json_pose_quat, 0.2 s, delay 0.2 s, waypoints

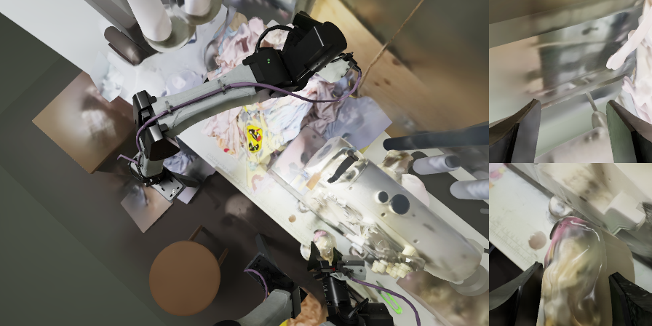R 186 -267 129, 68 59 -44, 63 -77 -7, 44. L 541 160 306, 87 26 -41, -40 -11 -91, 51. Camera 150 7 806, 11 8 -99, 65 -76 1
{"right": {"position": [0.186, -0.267, 0.129], "rotation": [0.204, -0.804, -0.267, -0.490], "gripper": 0.044}, "left": {"position": [0.541, 0.160, 0.306], "rotation": [0.437, -0.673, 0.503, -0.322], "gripper": 0.051}}

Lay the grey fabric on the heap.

{"right": {"position": [0.190, -0.220, 0.124], "rotation": [0.211, -0.812, -0.285, -0.463], "gripper": 0.000}, "left": {"position": [0.468, 0.176, 0.328], "rotation": [0.408, -0.700, 0.488, -0.326], "gripper": 0.052}}
